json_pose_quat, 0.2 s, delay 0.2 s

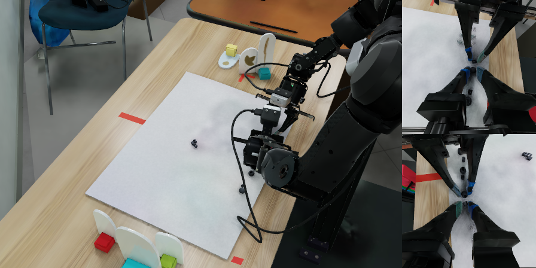R 207 -93 19, 11 73 -68, 99 -15 0, 11. L 208 -67 19, 7 -78 -62, -100 -9 1, 14. Camera 58 711 870, 28 -63 -73, -91 -40 0
{"right": {"position": [0.207, -0.093, 0.019], "rotation": [0.262, -0.694, -0.597, -0.304], "gripper": 0.011}, "left": {"position": [0.208, -0.067, 0.019], "rotation": [0.297, 0.668, -0.604, 0.317], "gripper": 0.014}}

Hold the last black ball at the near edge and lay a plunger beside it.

{"right": {"position": [0.207, -0.090, 0.017], "rotation": [0.265, -0.693, -0.596, -0.308], "gripper": 0.026}, "left": {"gripper": 0.011}}
